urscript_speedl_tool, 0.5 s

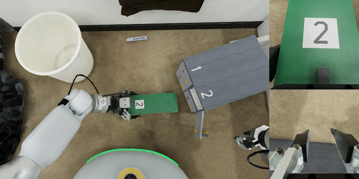R 328 671 -44, 0 100 -1, -92 0 -39, 40. L -39 832 84, 72 69 4, 6 0 -100, 99. Camera 860, -7 98 19, 100 7 0

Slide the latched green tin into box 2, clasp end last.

speedl(in_tool([0.000, 0.000, 0.000, 0.00, 0.00, 0.00]), a=5) # right
rq_move(154) # right
speedl(in_tool([0.000, 0.000, -0.001, 0.00, 0.00, -0.01]), a=5) # left
rq_move(60) # left
